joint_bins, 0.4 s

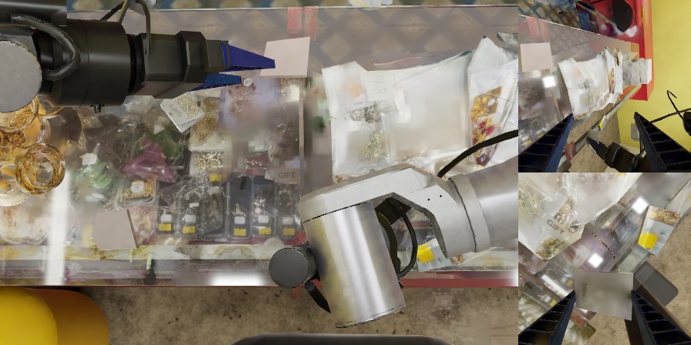R joints -86 -43 83 -128 -70 91 66, 256 -96 43, 18 -19 -97, -75 -66 -1, 71. L joints -45 51 -21 -93 104 64 62, 445 43 196, 21 -85 -49, -11 -52 85, 80. Camera 154 4 893, 24 4 -97, 0 -100 -4

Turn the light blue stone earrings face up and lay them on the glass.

134 91 104 120 109 101 103 135 128 128 128 128 128 128 128 195
